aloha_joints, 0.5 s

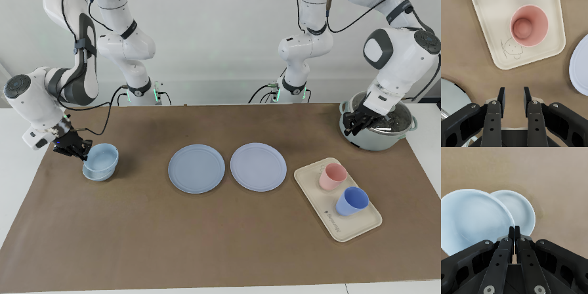R joints -4 0 -8 -124 3 123 -17, 522 -498 118, -1 5 -100, 7 -100 -5, 4. L joints 9 -9 -5 -119 -7 109 5, 504 450 219, 0 -9 -100, 7 -99 9, 27. Camera 1024 -25 892, -57 3 -82, 3 100 1
[0.156, -0.164, -0.093, -2.075, -0.114, 1.905, 0.088, 0.31, -0.077, 0.004, -0.131, -2.162, 0.061, 2.148, -0.293, 0.05]

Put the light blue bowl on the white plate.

[0.156, -0.164, -0.093, -2.075, -0.114, 1.905, 0.088, 0.32, 0.006, -0.038, -0.043, -2.223, 0.061, 2.184, -0.125, 0.00]
